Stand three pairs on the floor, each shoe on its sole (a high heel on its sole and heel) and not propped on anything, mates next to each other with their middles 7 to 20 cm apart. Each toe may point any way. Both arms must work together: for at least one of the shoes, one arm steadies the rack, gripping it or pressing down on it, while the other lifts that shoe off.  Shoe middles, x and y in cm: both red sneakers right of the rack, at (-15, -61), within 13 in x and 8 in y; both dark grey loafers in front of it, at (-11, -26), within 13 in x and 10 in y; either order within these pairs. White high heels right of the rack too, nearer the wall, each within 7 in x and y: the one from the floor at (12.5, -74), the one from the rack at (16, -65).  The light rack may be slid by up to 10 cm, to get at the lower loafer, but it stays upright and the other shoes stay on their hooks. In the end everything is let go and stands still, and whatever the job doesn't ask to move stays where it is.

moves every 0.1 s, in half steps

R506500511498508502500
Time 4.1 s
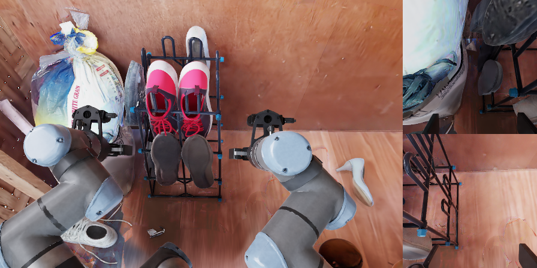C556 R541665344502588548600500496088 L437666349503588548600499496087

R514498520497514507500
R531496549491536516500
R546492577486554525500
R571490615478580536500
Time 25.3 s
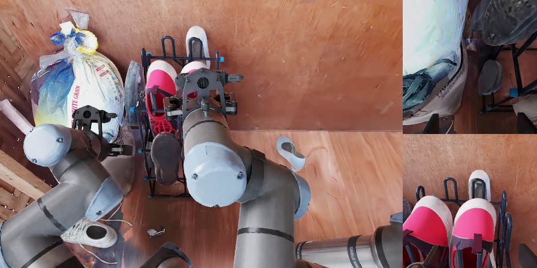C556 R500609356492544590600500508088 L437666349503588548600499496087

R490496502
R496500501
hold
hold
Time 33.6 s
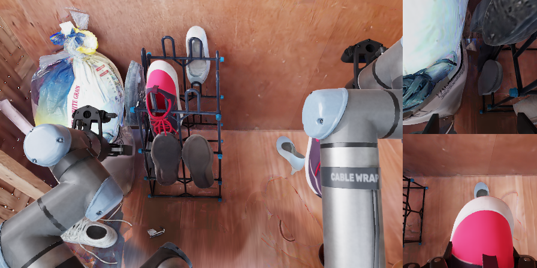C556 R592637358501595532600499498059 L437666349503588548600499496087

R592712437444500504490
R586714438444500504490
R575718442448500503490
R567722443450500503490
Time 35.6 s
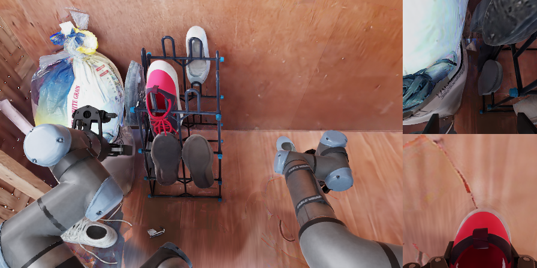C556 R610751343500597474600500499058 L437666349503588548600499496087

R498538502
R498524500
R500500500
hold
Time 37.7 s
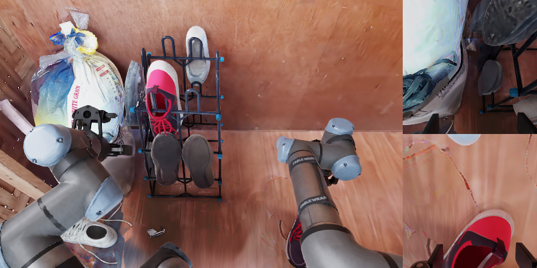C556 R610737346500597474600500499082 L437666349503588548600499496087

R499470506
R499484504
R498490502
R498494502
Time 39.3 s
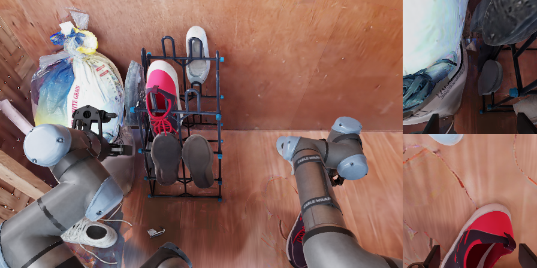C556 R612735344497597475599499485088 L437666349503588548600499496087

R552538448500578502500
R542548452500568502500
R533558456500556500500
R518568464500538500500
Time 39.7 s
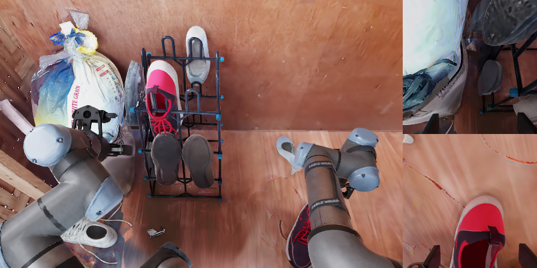C556 R618741339489597477591500458088 L437666349503588548600499496087

R507574470500524500500
R499578474500512500500
R494580477500506500500
R492572479
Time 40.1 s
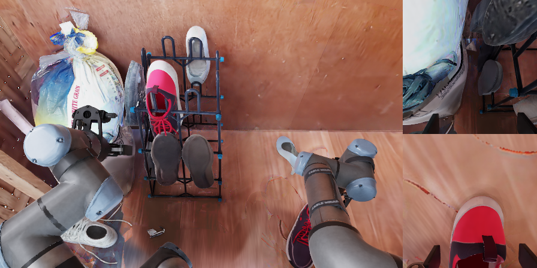C556 R618749336488597478587500451088 L437666349503588548600499496087

R493562483
R496544487
R496528491
R497516494498500500460
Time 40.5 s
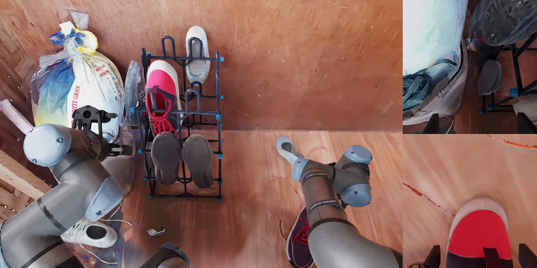C556 R618755334488597478587500451088 L437666349503588548600499496087

R497510496498500500460
R500506498498500500460
R500506498
R500504498500500500460
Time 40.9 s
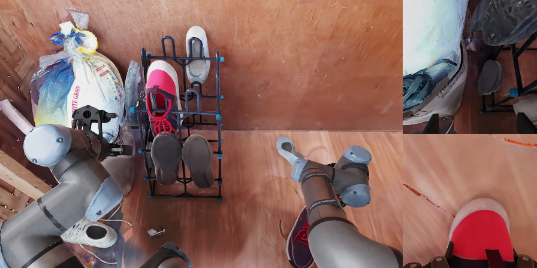C556 R618756334488597478587500451057 L437666349503588548600499496087

R500502498500500500460
R500502498500500500460
R500502498500500500460
R498488498
R498476500
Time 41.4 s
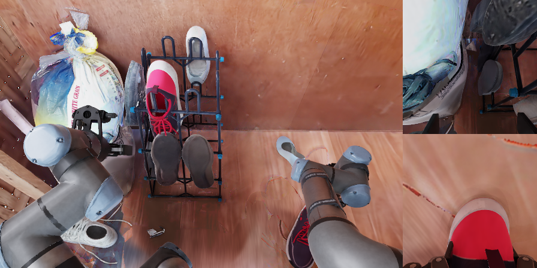C556 R618756334488597478587500451057 L437666349503588548600499496087

R494464513
R491454528
R489466539500498502490
R485484543
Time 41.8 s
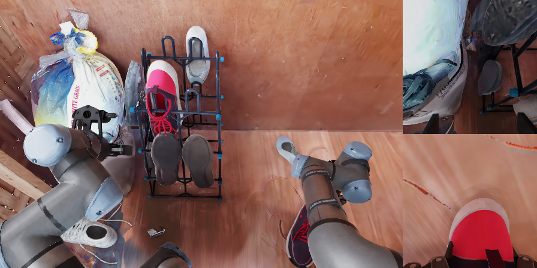C556 R617752336488597477587500451057 L437666349503588548600499496087

R488504537
R490520526
R495526517
R498526511
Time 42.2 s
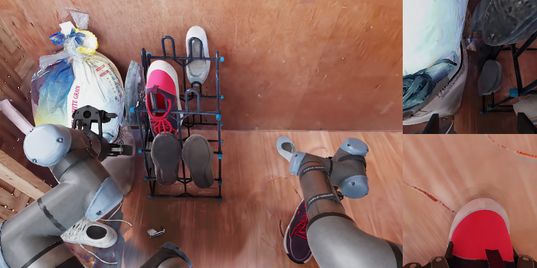C556 R615753339487596477588500452057 L437666349503588548600499496087

R499518506
R498512502
R498506502
hold
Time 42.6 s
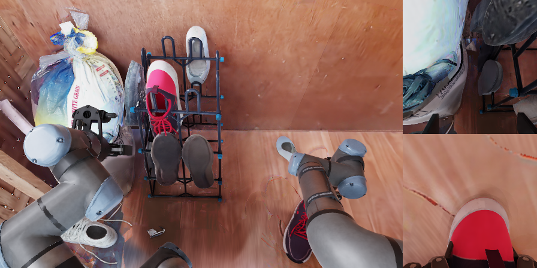C556 R615755340487596477588500452057 L437666349503588548600499496087

hold
hold
hold
R500498500500500500527
R500498500500500500527
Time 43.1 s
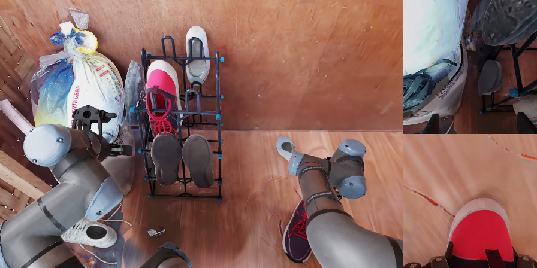C556 R615755340487597477588500452057 L437666349503588548600499496087

R500498500500500500527
R500498500500500500527
R502488502500500500522
R505476505500500500505
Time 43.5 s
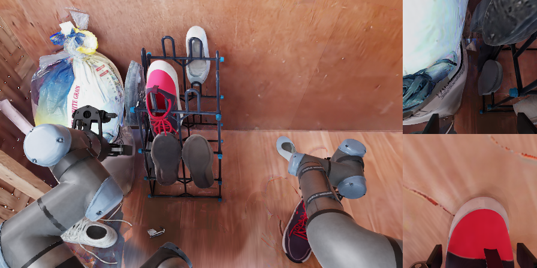C556 R615755340487596477588500452084 L437666349503588548600499496087

R508446513
R512420520
R514406522
R514400524
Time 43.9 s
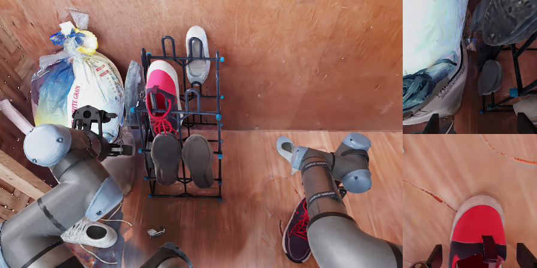C556 R616747342487596477587500452084 L437666349503588548600499496087

R514416520
R511432516
R508454511
R505472505
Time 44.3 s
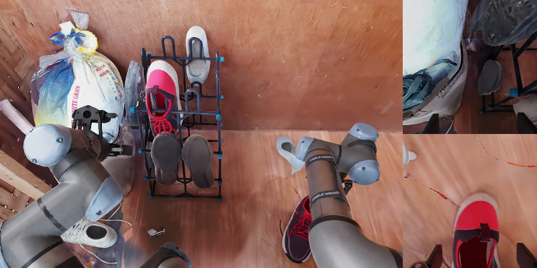C556 R617739344487596477587500452084 L437666349503588548600499496087

R505484503
R502492502
R502496502
hold
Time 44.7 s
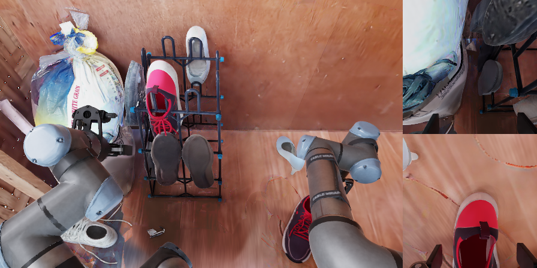C556 R617737344487596477588500452084 L437666349503588548600499496087

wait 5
R492484503502496500500
R485468505504492499500
R464422513509482496500
R445382520513472496500
R426344527517464495500
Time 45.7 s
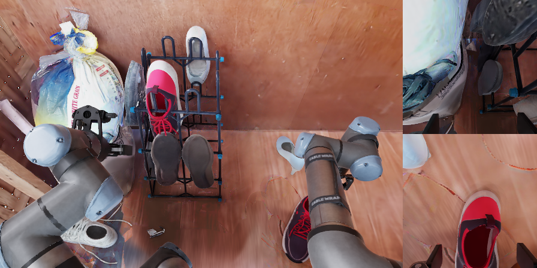C556 R614729346489597480590501457084 L437666349503588548600499496087

R412318532519458495500
R402302532521456494500
R398294530521456494500
R390290524523456494500
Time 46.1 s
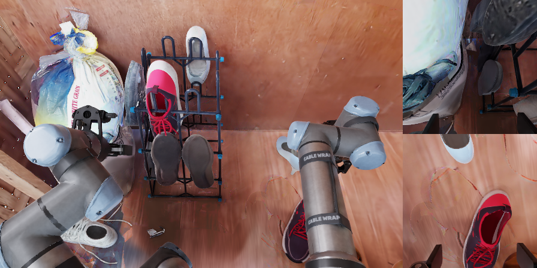C556 R603706350495599487597502474084 L437666349503588548600499496087

R385290518525458493500
R377294508529462493500
R370298501531466492500
R364302490533470492500 L500500500502500500500
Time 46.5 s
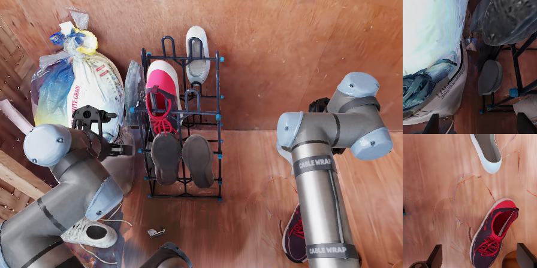C556 R589681352499600498600501491084 L437666349503588548600499496087

R359306483533474494500 L498500500504500499500
R353312473535480494500 L496500501510500500500
R348318466538484495500 L494498501514498501500
R341324461540488495500 L492498501520498500500
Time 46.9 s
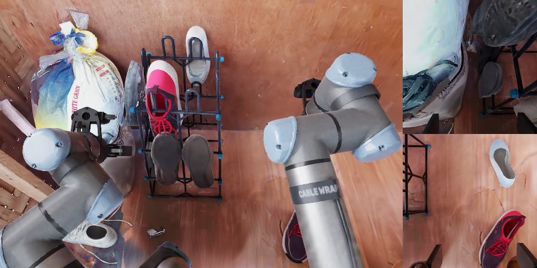C556 R571658350502599513600498500084 L437666350503586551600499497087

R336330458542490497500 L490498502523498502500
R327340462544492498500 L488498502525498502500
R319346467546494498500 L488498502527498501500
R309358479549496499500 L488498502527498501500
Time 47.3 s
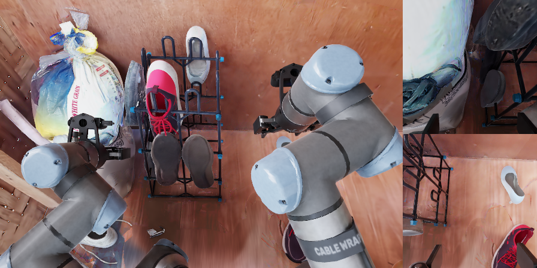C556 R553640346503596529600496503084 L436666350502581558600499497087

R303366490551498501500 L488496502524498500500
R294378504553498503500 L490498502520498500500
R287388514554500505500 L492498501516498501500
R279402525556502506500 L496498501510500500500
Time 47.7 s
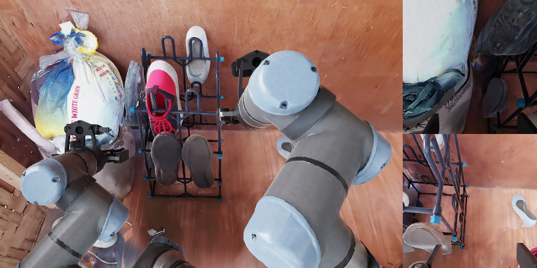C556 R526623346503586551600495503084 L434666350501575566600500498087

R273414534556502506500 L498498500506500501500
R272426543556504506500
R271432547556504506500
R291442545550504507500
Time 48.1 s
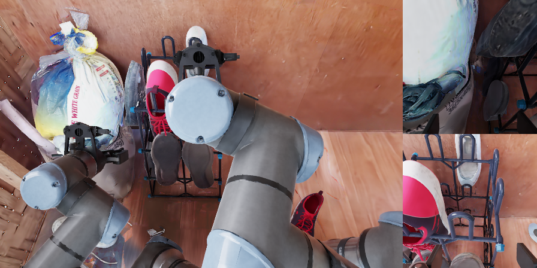C556 R500613351502572569600497500084 L434665350501573568600500498087

R310450542546504506500
R351462533536502506500
R387472524527502505500
R426484515517502503500
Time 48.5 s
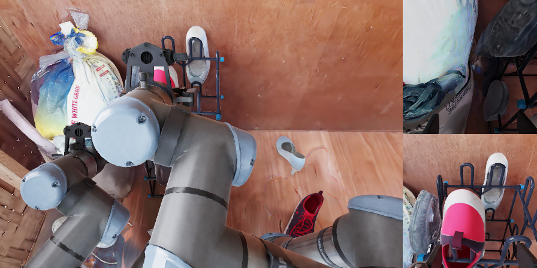C556 R481608356502560580600499498084 L434665350501573568600500498087

R455490508511500502500
R474496505
R486500502
R492502501
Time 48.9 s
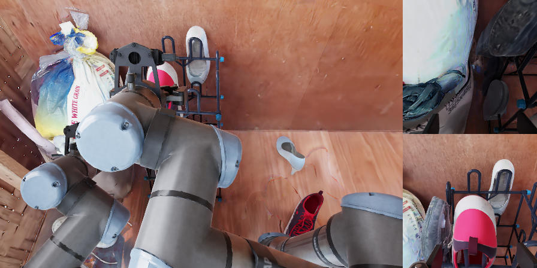C556 R477607356501557582600500498084 L434666350501573568600500498087

R494502501
R496504499
R498502498
R498502498
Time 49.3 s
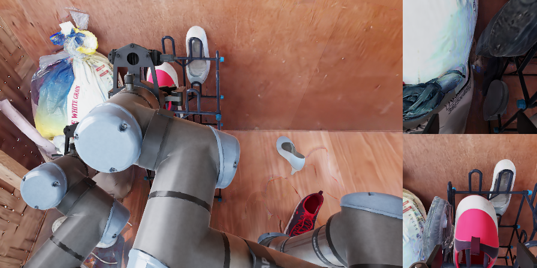C556 R477607356501557582600500499084 L434665350501573568600500498087

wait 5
R502512510
R502526520
R500544536
R502558546
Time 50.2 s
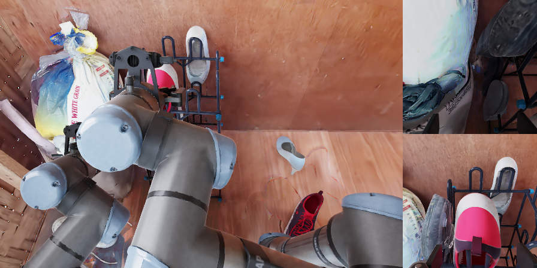C556 R476610358501557582600500499084 L434665350501573568600500498087

R501558553
R502554555
R504546554
R501542553
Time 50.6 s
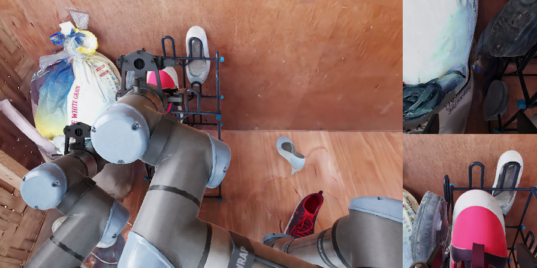C556 R476617365501557582600500499084 L434665350501573568600500498087

R502536546
R501530540
R501520528
R501514518
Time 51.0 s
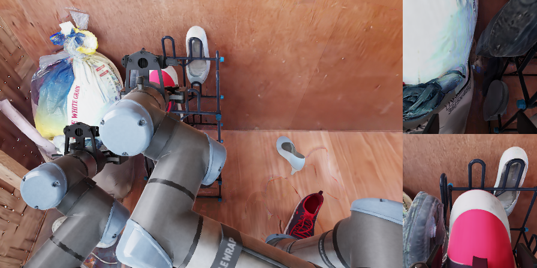C556 R476620369501557582600500499084 L434665350501573568600500498087

R502508510
R501504506
R500502502500502500460
R500502502500502500460
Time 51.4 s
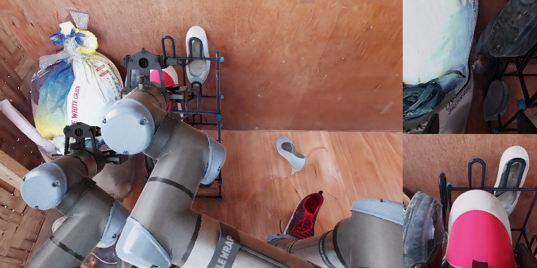C556 R477621370501557582600500498084 L434665350501573568600500498087

R500500502500500500460
hold
R500498500500500500460
R500498500500500500460
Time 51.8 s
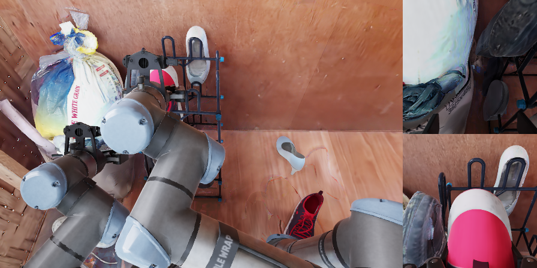C556 R477621371502557582600500498063 L434665350501573568600500498087

R500498500500500500460
R500498500500500500460
R500496502506500499490
R501492504512500498490
R503486508524500496490
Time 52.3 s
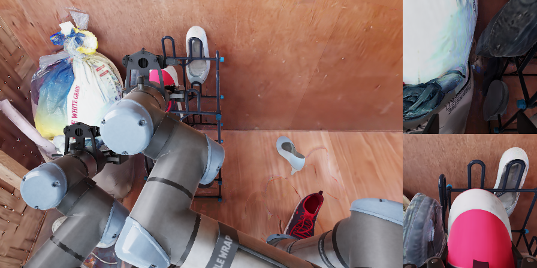C556 R477621371502556583600500498063 L434665350501573568600500498087

R504482509533500492490
R504472513533500494490
R505462517532500494490
R508456523524500496490
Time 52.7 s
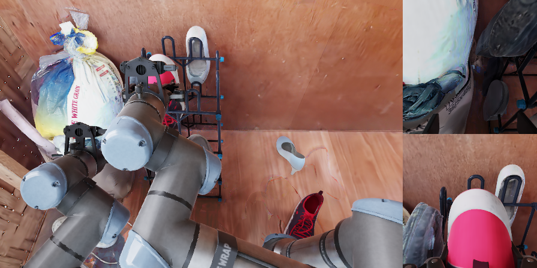C556 R477618373503544590600497498063 L434665350501573568600500498087

R513452528518500499490
R518450531510500500490
R521452537
R522444535
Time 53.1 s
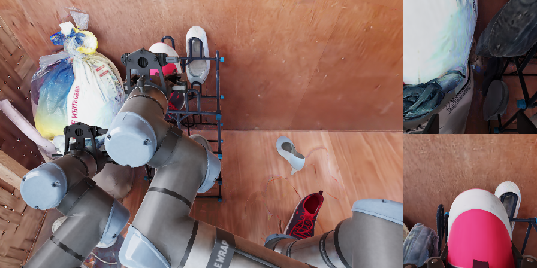C556 R479612376503539592600497498063 L434665350501573568600500498087

R524436530500500502490
R528398521501498504490
R533362512
R538324505502496502490
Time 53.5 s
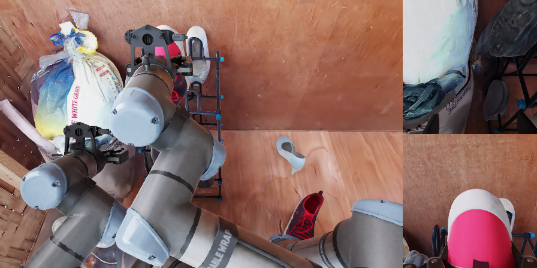C556 R482600379502539592600498498063 L434665350501573568600500498087

R543296501504496501490
R546280498504496501490
R548272497504496501490
R544290498504496501490
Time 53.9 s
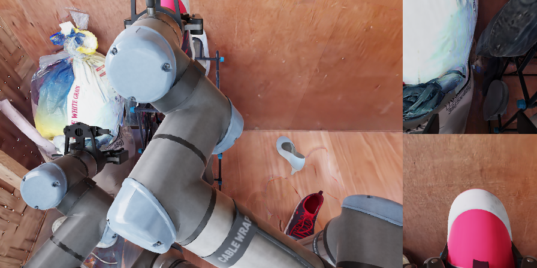C556 R487574379500537593600499500063 L434665350501573568600500498087

R542310499
R532352498
R526390497
R516430499
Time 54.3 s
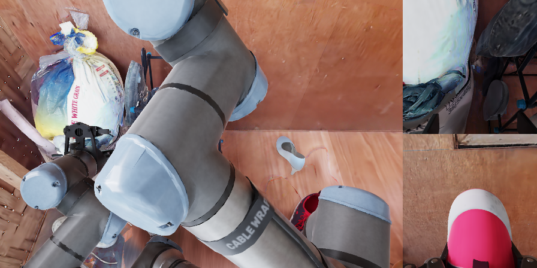C556 R491555379499536593600500501063 L434665350501573568600500498087

R510460498
R504480499
R502492500
hold
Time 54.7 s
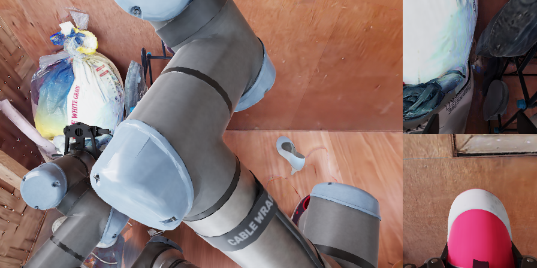C556 R492551379499536593600500501063 L434665350501573568600500498087

hold
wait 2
R516502501
R533502502
R582506502498500500490
